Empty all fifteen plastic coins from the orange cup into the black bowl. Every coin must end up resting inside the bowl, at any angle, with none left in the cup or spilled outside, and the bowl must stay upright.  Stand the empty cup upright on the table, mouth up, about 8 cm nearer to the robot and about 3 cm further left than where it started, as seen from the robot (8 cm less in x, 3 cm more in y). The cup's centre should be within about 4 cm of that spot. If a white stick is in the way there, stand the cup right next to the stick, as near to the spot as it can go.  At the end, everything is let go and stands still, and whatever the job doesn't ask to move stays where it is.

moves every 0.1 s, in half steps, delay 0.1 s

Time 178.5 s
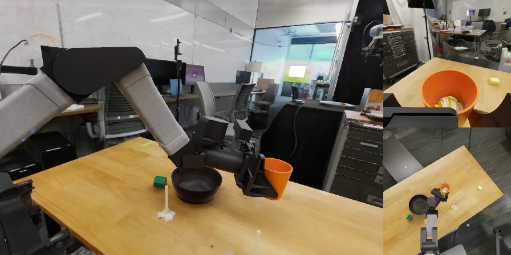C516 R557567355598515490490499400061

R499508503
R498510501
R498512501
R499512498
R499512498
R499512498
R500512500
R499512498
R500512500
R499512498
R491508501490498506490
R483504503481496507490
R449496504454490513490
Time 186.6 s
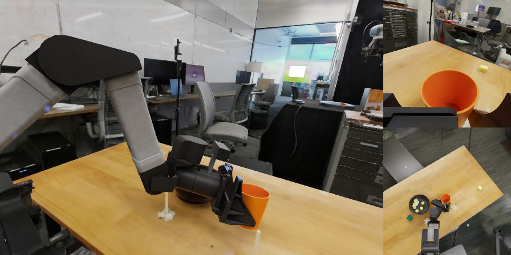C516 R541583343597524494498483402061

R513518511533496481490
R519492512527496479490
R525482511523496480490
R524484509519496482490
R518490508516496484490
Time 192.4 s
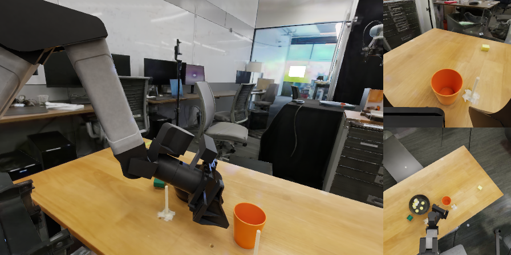C516 R526580344592540498499498400074

hold
hold
hold
hold
hold
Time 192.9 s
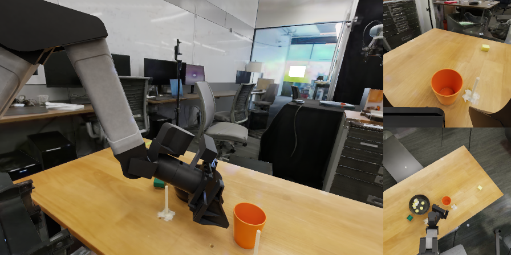C516 R526580344592540498499498400074

done
